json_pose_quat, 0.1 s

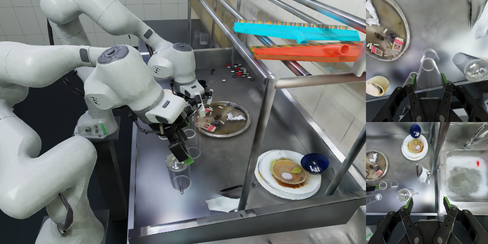R 368 -275 357, 48 2 -88, 2 -100 -1, 87. L 425 87 192, 9 3 -99, -25 -97 -6, 71. Camera 284 -774 850, 11 79 -61, 99 -13 1
{"right": {"position": [0.368, -0.275, 0.357], "rotation": [0.006, -0.968, -0.011, -0.250], "gripper": 0.087}, "left": {"position": [0.425, 0.087, 0.192], "rotation": [0.023, -0.990, 0.130, -0.045], "gripper": 0.071}}

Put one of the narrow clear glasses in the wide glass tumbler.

{"right": {"position": [0.368, -0.276, 0.357]}, "left": {"position": [0.432, 0.079, 0.194], "rotation": [0.010, -0.990, 0.129, -0.054], "gripper": 0.031}}
